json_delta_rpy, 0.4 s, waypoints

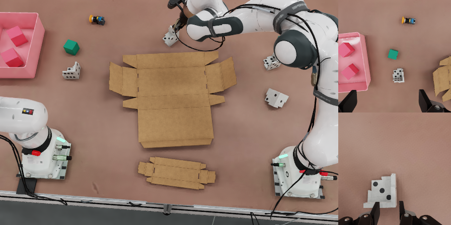R 604 3 99, 25 29 -92, 74 -68 -2, 33. L 506 512 505, 0 2 -100, -3 -100 -2, 89. Camera -302 3 1166, 39 1 -92, 7 -100 2

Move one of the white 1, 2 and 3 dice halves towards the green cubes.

{"right": {"position": {"x": 13.7, "y": 10.0, "z": 0.1}, "rotation": {"roll": 0.1, "pitch": -1.5, "yaw": -0.5}, "grip": 0.36}}
